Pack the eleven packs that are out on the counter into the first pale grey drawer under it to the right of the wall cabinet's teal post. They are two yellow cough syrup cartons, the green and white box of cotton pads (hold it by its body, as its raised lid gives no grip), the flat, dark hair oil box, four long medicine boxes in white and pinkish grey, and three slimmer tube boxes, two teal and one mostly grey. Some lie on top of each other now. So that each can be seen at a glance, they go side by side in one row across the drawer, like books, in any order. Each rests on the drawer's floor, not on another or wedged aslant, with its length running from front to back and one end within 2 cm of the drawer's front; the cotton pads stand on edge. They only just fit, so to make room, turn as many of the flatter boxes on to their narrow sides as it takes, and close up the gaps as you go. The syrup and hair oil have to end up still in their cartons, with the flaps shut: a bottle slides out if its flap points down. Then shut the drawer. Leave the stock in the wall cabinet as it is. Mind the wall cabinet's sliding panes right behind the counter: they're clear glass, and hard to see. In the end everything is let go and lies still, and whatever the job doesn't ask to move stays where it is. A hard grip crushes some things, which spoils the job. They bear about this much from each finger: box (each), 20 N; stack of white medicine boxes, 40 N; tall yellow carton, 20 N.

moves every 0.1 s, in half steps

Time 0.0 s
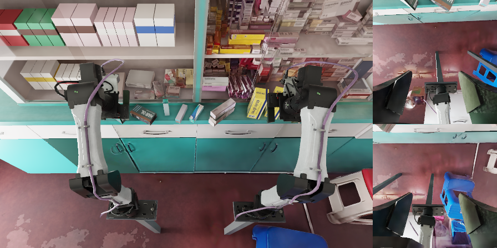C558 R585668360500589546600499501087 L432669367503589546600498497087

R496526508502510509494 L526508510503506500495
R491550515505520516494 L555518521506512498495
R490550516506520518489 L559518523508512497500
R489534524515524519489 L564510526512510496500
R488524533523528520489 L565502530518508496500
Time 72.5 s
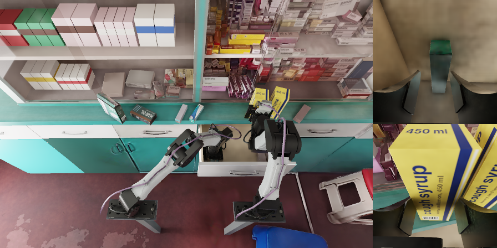C558 R588725415520502598598499480064 L533787368496600502600504501054

R496364465533498497500 L509390508506500498500
R493336472539496497500 L507376509510500500500
R493338488542496498500 L501412504508500501500
R494344499544496498500 L496450498505500503500
R492336496544496498500 L494442499509498505500
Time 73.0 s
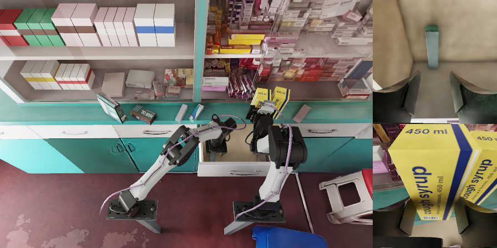C558 R588719411520503598598498480064 L536769370500600506600500501054

R493356495540496499500 L491462495506498508500
R489356496531496501500 L486436501513498507500
R485360497524494501500 L485416510521498504500
R482366499514492502500 L478400515525498503500
R485374504520494502500 L487422513521498501500
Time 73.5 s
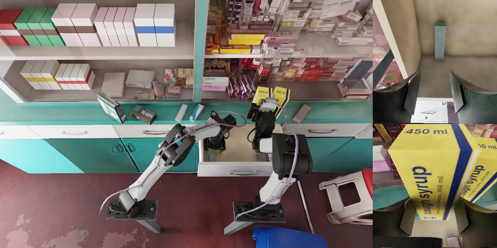C558 R587714407519511598598497481064 L532757371498599512600502502054

R487384506517492502500 L471436515521498501500
R488392504512492503500 L449454512521500504500
R487392500508492504500 L433454515525500503500
R491378507520492502500 L462458533528500496500
R492380506520492502500 L466452547532500492500
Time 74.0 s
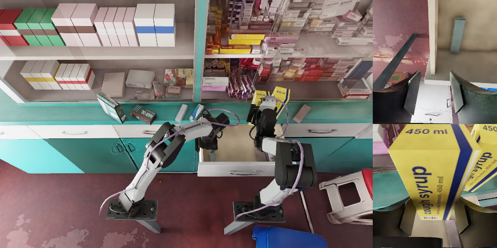C558 R585717403516528595599496485064 L520748369494598518600506502054

R494390502517494502500 L463456550534500491500
R499400496510494503500 L441460541533502494500
R502394503517496502500 L458464541531500494500
R504402505517496502500 L460462547533502494500
R504410505514496502500 L459462548535502493500
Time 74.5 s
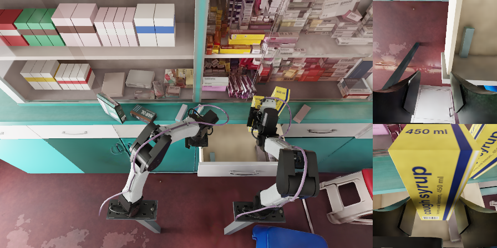C558 R585720396512544589599496488064 L507742370495596528600505502054

R504418502510494500500 L439462543535502496500
R504408512516496500500 L456464545531500494500
R506414513514496499500 L460460549533502494500
R506420513513496500500 L456460548533502494500
R507428509508494501500 L439460543535502496500
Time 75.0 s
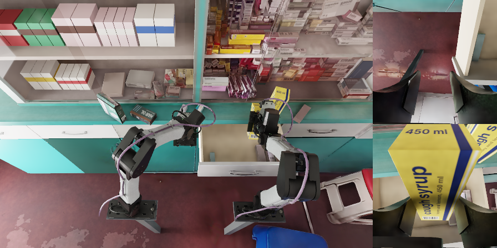C558 R585725390510558581600497491064 L494737372495593537600504502054

R508422514514496499500 L454462544532502495500
R508428514512496499500 L457458549535502496500
R506434513510494500500 L453460547535502496500
R507442512506494501500 L436458545535502496500
R508438519510496500500 L452460546532502495500
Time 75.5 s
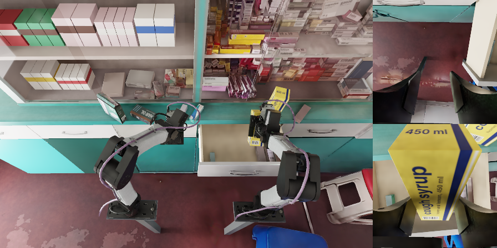C558 R586729384507569572600497493064 L479732374496589546600503503054

R509454511501494502500 L456456548533502497500
R508470504493494501500 L455458546533504497500
R508472507494494502500 L460466539530504496500
R509494498484494502500 L455460543532504495500
R507514487475492504500 L456454545533506494500
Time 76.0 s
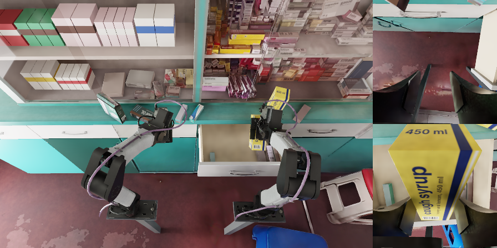C558 R587732379505579561600497496064 L467727376495583555600504503054

R509534485468492505500 L454456544532504495500
R508546484462490504500 L458456543531504494500
R503526495475492504500 L485464542526506495500
R502528506481494505500 L497470538523508494500
R502530516485496504500 L503474536522508495500
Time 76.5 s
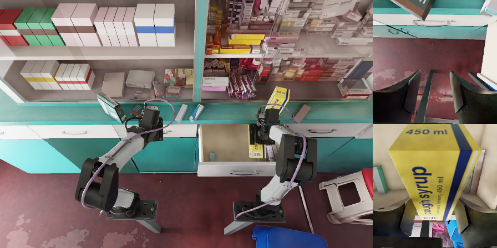C558 R588744375501591540600499500064 L458723377495579561600503503054

R504540525485496504500 L497474535522504495500
R503524520490498503500 L500472536521502494500
R502516516494498502500 L506472536521502494500
R502508519497500502500 L509474534521502494500
R503510520497500502500 L509474534521502494500
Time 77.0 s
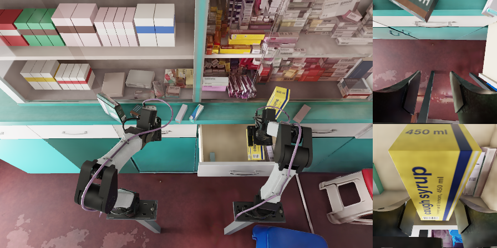C558 R588753376500595531600500502064 L456723377496579562600503502054

R503512520497500502500 L507476535521502494500
R502508516 L507476535521502494500
R502502519500500503500 L509476534519502495500
R503500520 L509476534519502495500
R503500523501500502500 L509474534519500495500
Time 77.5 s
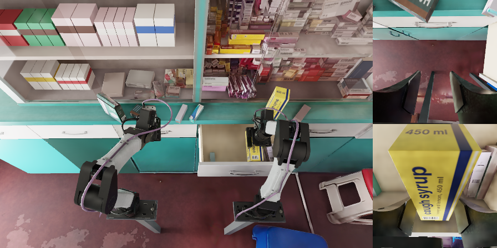C558 R588758376499596527600501502064 L456723378497578562600503502054

R503502520 L509474534521500494500
R504498518501500502500 L508476532519500495500
R502492516 L505480526515500496500
R502488516 L503486520510500497500
R502484516 L503492513506500498500
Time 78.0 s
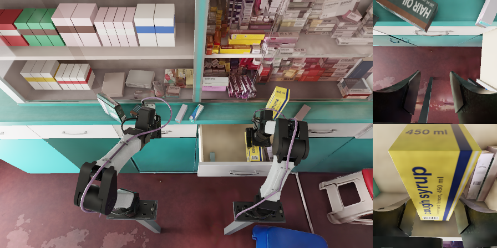C558 R588760376499597526600501502064 L456720381498574568600501502054

R502486516 L502496506
R502486516
R501486512
R500492503
R499496496
